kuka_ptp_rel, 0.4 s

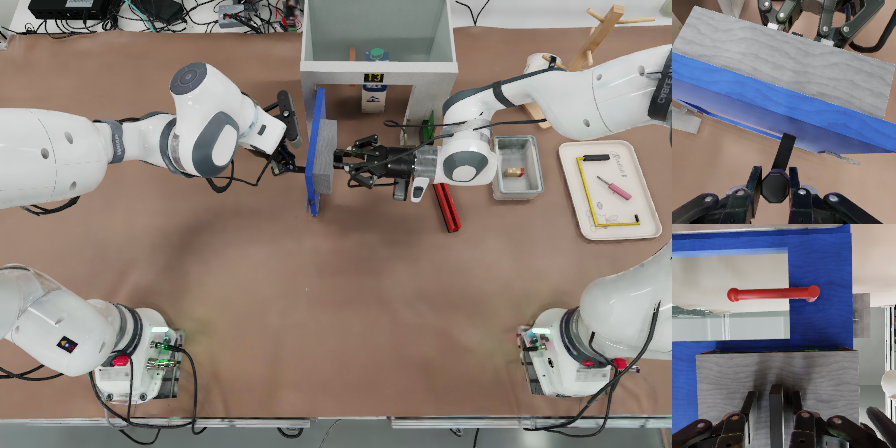R joints -14 35 55 -129 124 133 4, 393 22 205, 12 99 -8, -99 12 -1, 30. L joints -31 -5 -13 -141 -28 153 55, 381 140 211, 9 -36 -93, -97 -24 0, 23. Camera -89 21 1043, 35 1 -94, 0 -100 -1

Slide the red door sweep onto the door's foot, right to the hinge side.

R: PTP_REL {A1 -6.89, A2 -4.91, A3 2.57, A4 -6.08, A5 -4.51, A6 -2.17, A7 2.26}
R: GRIP(48.8)
L: GRIP(0.0)
